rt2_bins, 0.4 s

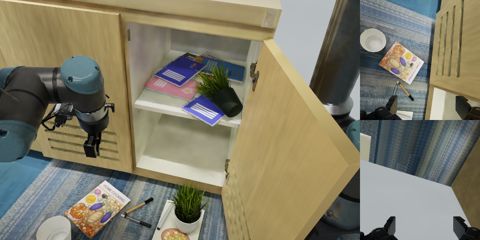R 364 -852 870, 47 -2 -88, 2 100 -1, 88. L 247 137 465, 36 5 -93, 92 -17 34, 88. Camera -326 -4 1006, 77 -13 -63, -11 -99 6

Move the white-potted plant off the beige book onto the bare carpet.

0 128 128 128 128 128 128 0 99 78 70 160 110 61 0
